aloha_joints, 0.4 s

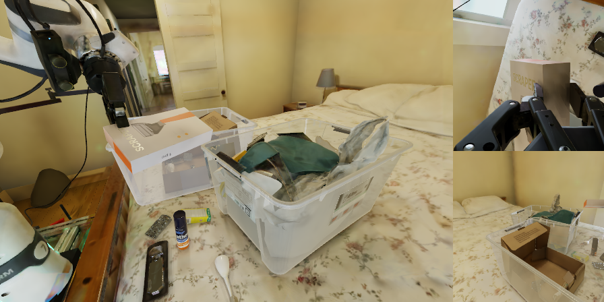R joints 7 -46 28 -153 -25 98 9, 290 29 318, 16 -70 -69, -33 62 -71, 35. Camera 394 -385 431, 24 86 -45, 95 -31 -8
[0.126, -0.804, 0.496, -2.673, -0.434, 1.710, 0.158, 0.39]

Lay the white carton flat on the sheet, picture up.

[0.058, -0.849, 0.468, -2.826, -0.477, 1.781, 0.271, 0.01]
